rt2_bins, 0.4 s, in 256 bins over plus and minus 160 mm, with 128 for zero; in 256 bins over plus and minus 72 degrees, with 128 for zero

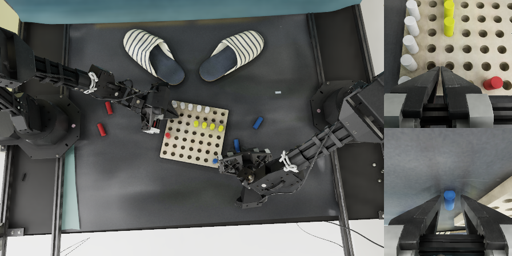R -107 -124 15, 50 6 -87, -8 100 2, 24. L 11 67 35, -17 -72 -68, -97 23 0, 0. Camera -219 23 875, 22 -1 -98, -5 -100 0

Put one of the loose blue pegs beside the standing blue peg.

0 128 128 128 128 128 128 184 128 128 128 128 128 128 255
